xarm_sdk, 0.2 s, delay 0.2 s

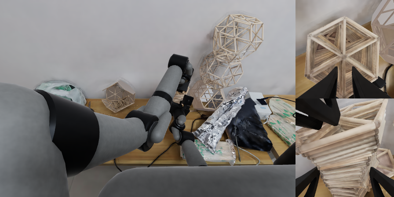R 602 -96 79, 99 2 -10, -2 -93 -38, 72. L 613 -102 155, 42 -21 -88, -44 -90 0, 20. Base. Camera 63 63 658, 69 -1 -72, -2 -100 0
right.set_servo_cartesian([601.9, -96.3, 78.8, -105.1, -66.9, -74.8])
right.set_gripper_position(679)
left.set_servo_cartesian([612.6, -102.1, 155.3, 180.0, -28.2, -26.3])
left.set_gripper_position(192)
base.move(0.0, 0.0, 0.0)

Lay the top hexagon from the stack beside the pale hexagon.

right.set_servo_cartesian([602.0, -96.2, 78.8, -105.0, -66.9, -74.8])
right.set_gripper_position(648)
left.set_servo_cartesian([613.1, -101.9, 155.0, 180.0, -28.2, -26.3])
left.set_gripper_position(0)
base.move(-0.1, 0.1, 0.0)
